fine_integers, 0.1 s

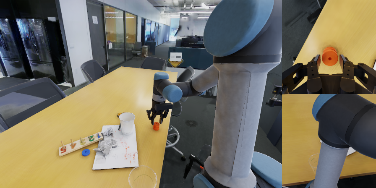R 474 -136 54, 0 0 -100, 54 84 0, 42. Camera 105 448 555, 59 -69 -42, -75 -66 3
47381,-13581,5384,8906,30126,33,4228

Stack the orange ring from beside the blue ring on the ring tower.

47339,-13548,5361,8909,30135,37,4845
